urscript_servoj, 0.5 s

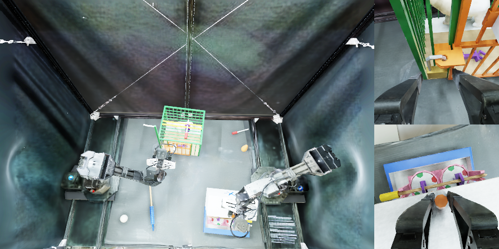R joints 22 -22 36 20 58 -62, -169 -218 175, -38 16 -91, 25 97 7, 15. L joints -4 15 33 71 66 -134, 165 122 85, 86 -10 -49, -12 -99 -1, 43. Camera -216 10 1234, 44 -1 -90, 1 -100 2
servoj([0.3826, -0.3804, 0.6270, 0.3416, 1.0157, -1.0750]) # right
rq_move(190) # right
servoj([-0.0632, 0.2535, 0.5836, 1.2326, 1.1551, -2.3302]) # left
rq_move(74) # left

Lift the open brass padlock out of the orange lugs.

servoj([-0.0147, -0.4629, 0.7292, 0.6516, 1.1414, -1.5146]) # right
rq_move(213) # right
rq_move(79) # left
